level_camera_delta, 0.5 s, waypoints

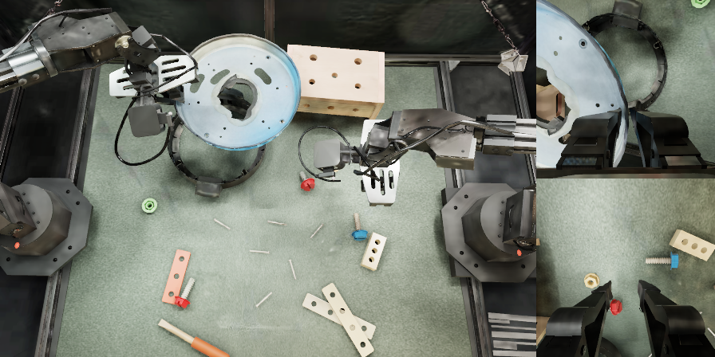R 195 763 257, 1 100 1, -2 1 -100, 27. L -170 702 396, 20 98 4, -97 20 -10, 8. Camera 887, 0 95 32, 100 0 0

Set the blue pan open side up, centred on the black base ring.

R500500500500500500499 L446558484498509501492
